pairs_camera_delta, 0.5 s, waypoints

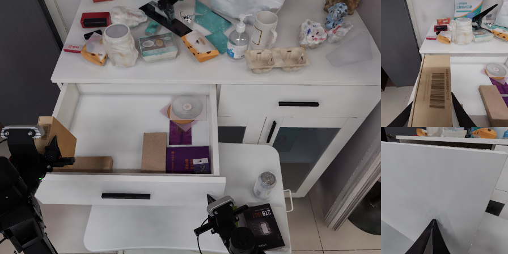R 56 215 907, -43 -66 61, 90 -35 26, 0. L -345 31 721, -3 -63 78, 100 -1 2, 35. Camera 1076, 0 -59 -81

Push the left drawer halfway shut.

R: position x=+20 y=-73 z=+53 rotation rx=-0.1 ry=+0.9 rz=+0.1 | L: position x=+110 y=+16 z=-12 rotation rx=-1.5 ry=+6.5 rz=+8.8 grip=-35
